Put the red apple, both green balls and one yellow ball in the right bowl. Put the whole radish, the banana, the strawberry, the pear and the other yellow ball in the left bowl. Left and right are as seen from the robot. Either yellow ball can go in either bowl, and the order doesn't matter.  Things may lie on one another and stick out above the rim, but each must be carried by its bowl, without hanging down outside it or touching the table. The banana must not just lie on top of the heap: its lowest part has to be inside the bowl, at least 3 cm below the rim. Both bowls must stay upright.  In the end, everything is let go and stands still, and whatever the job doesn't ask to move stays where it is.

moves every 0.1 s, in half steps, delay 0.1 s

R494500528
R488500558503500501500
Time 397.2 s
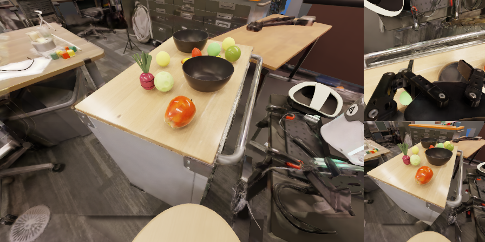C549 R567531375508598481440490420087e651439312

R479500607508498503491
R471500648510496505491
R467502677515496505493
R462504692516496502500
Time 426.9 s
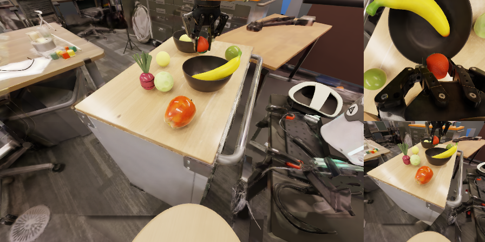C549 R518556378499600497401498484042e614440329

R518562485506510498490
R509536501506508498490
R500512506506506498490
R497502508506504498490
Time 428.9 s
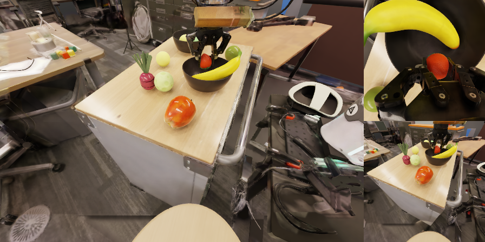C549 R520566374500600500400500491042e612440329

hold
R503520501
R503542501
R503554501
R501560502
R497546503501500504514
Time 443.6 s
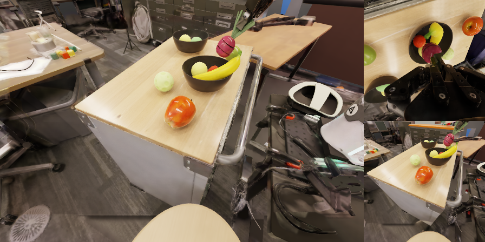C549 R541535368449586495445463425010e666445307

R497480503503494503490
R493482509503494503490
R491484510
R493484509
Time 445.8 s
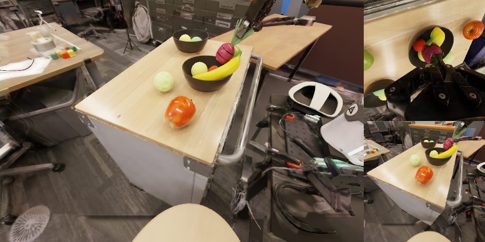C549 R541541367448585493447462424009e664444308

R496524501503502503522
R498512501503502503522
R498506501504502505513
R498504501
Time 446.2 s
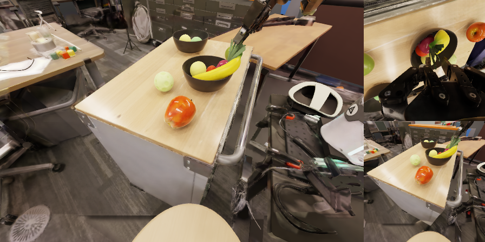C549 R541544367449586493447462424030e662442310

R498504501e502502499
R501474497e516508479
R501442497
R466414489504498494500
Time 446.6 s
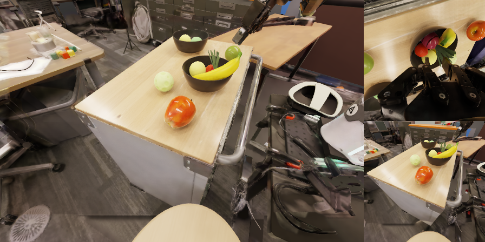C549 R540544367448585494447462424032e662442311

R433396483503496486500
R387420475507490467540
R354456472510484453540
R330492475511480440540
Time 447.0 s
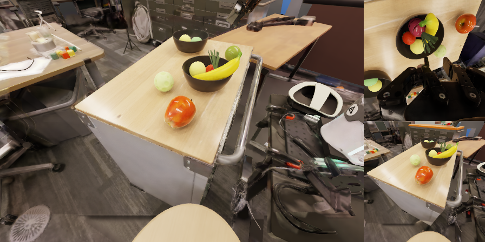C549 R530530363450587495450467420039e658442308

R315516481512480431539
R305524489510480430529
R301522495508482433519
R326556504507488446510
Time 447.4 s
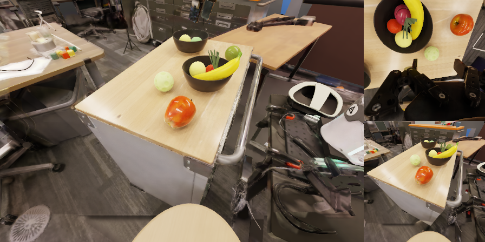C549 R506529355478597497455488411079e631438317

R348586511505492457500
R401622516504498473500
R447640518504502481500
R477628517504506488500
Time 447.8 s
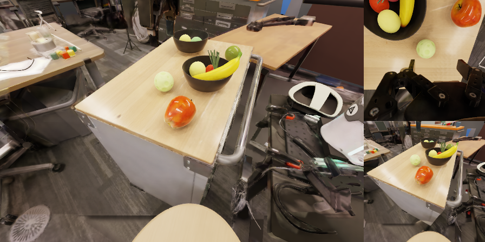C549 R486543353496600497461496408083e602444329

R489608517506506493500
R495562515507506497500
R499526513508506499500
R503500514508506499500
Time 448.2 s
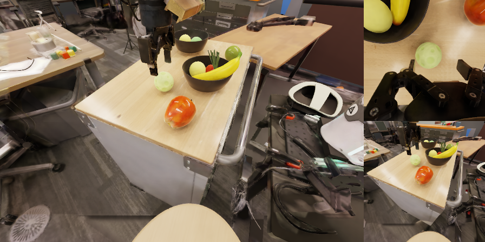C549 R484560354500600496461496408083e593449333

R506490515508506499500
R506488515508506499500
R506488515508506499500
R507488512508506499500
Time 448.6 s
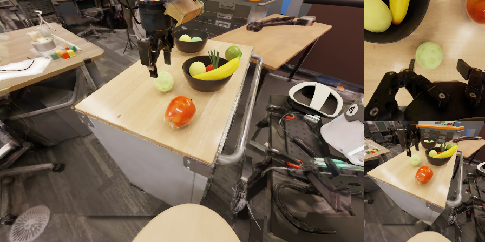C549 R483562354500600497460497408083e592450334

R505490509504504500500
R506494504
R506498500
R506502500
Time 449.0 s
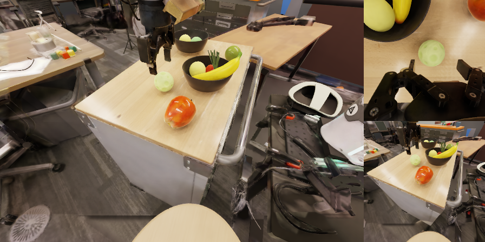C549 R483560356499600500458499409083e593449333

R506504498
R504502499
hold
hold
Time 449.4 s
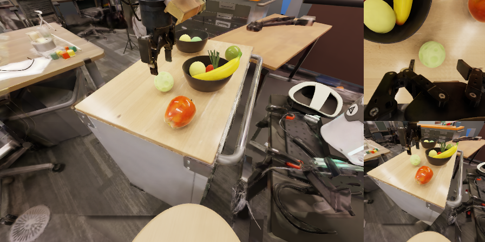C549 R484560356500600500458500409083e593449333

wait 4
R500518500499484498500
R500536500500470500500
R500558500500466500500
R496576500500470500500
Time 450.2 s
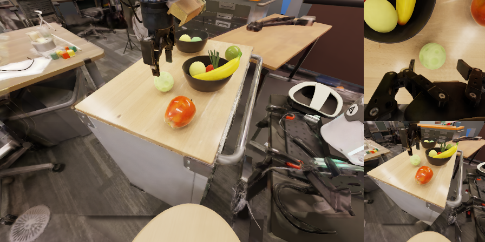C549 R485562355500600500464500407083e593449333

R492578501498480501500
R487572501498486501500
R486548503498490501460
R486528503498494501460
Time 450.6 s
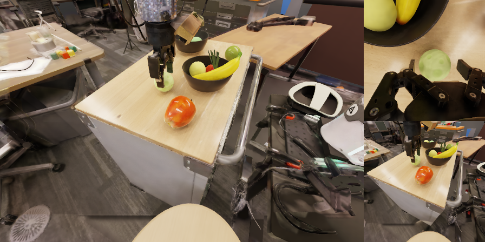C549 R486571355501600500472501404082e590451335

R486514503499494503460
R486508503499496503460
R487508505498496501460
R489508504498496501460
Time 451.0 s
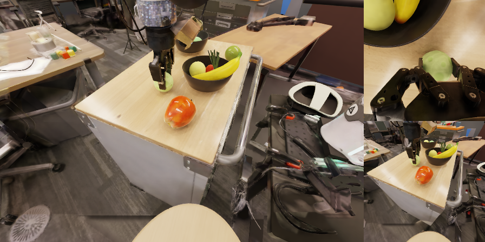C549 R486573355500600500473500404055e589452335

R489510504498496501460
R488510502498498501460
R488482502
R490454502
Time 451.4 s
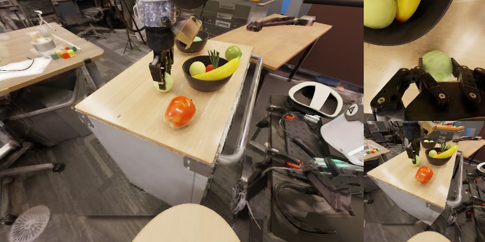C549 R485573355500600500475500403055e589452335

R495408504
R503366503
R523362543499486496490
R539372579497474497490
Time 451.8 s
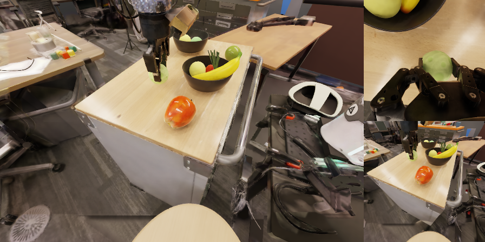C549 R482566357499600501475501403055e590451335

R555414620497456497490
R561452644494444496490
R562478650493434494490
R557488648493426494490
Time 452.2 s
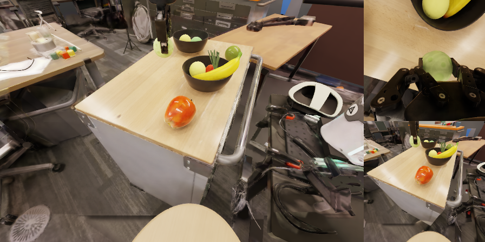C549 R486552374498600503494503400055e596448336

R548490642494422496490
R541490641492420497490
R539488641492422497490
R537488647492424497490
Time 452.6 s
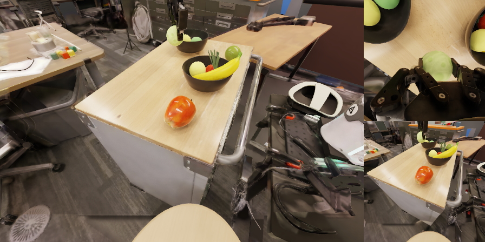C549 R496552403499600503538503408055e596451345

R531492638492434497490
R529498630493442498490
R517522594493462498490
R508544561495478498490
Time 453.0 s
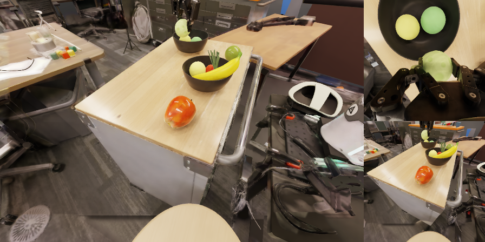C549 R502553425499600502566502425055e595456353

R499536524495490498490
R493518505496496500490
R489496498
R490482497
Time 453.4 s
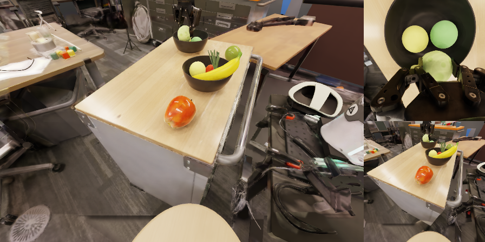C549 R504561431501600500571499430055e592460358

R492478497
R493480494
R495484493
R498488490
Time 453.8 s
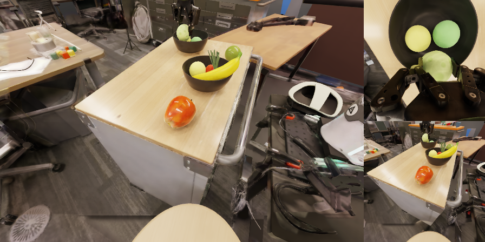C549 R503559432500600501571500430055e592460359

R503492490
R505494492
R508496493
R506496493
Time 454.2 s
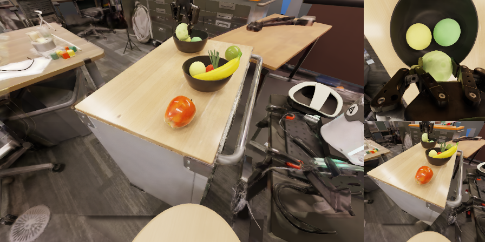C549 R502558432500600500572500430055e592460358

R505498496
R503500497
hold
hold
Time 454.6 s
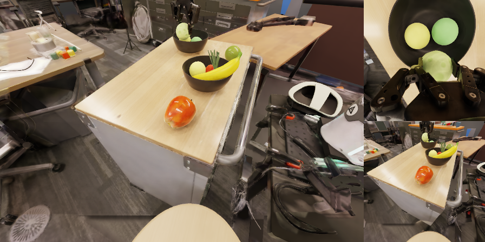C549 R503558431500600499571500430055e592460358

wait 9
R502514506
R506532510
R506542510
R501550513
R494540513503498501518
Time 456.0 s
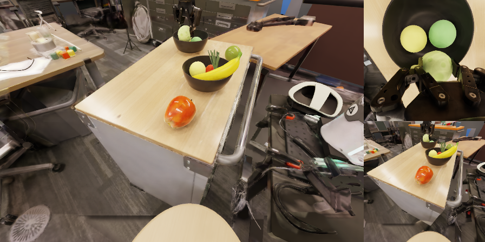C549 R505561431501600498571498429055e593460359

R490528512503498503518
R488518513503498503518
R488514513503498503511
R488512513
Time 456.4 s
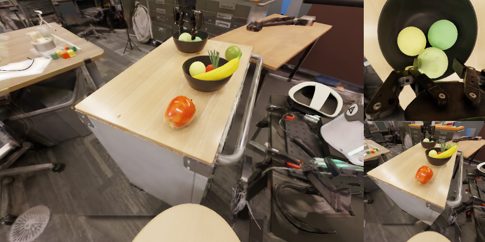C549 R505564430501600498571498429072e593461359

R488512513
R492484512
R493454509
R518416497
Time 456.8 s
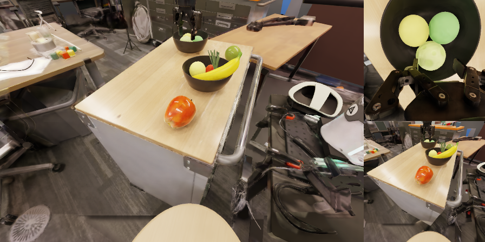C549 R504564431500600499571500430072e593460359

R544386481501498497500
R595402453499494496512
R637432428497490497512
R669466410497488497510
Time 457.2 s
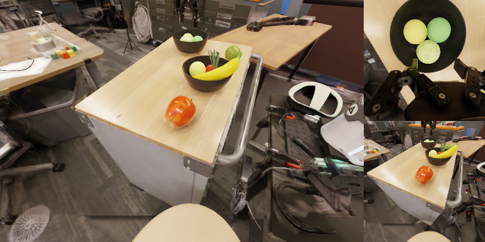C549 R508552431499600501573502431079e597455355

R685486401499488496500
R686494399499488498500
R683494396502486499500
R667510404503488501500
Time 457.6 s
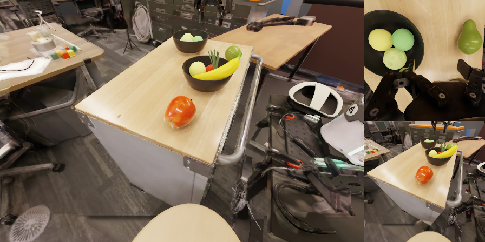C549 R528550422501600499576499435084e609445344

R651524412503492503500
R605550434501496504500
R566570455
R533554474
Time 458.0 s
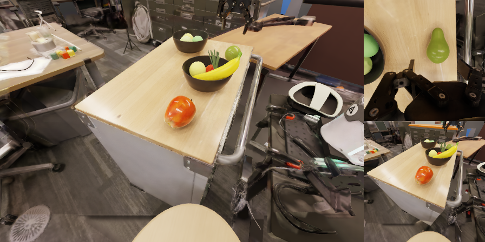C549 R550553410502600499580498439084e622438330

R513532489
R503510497
hold
R499496503
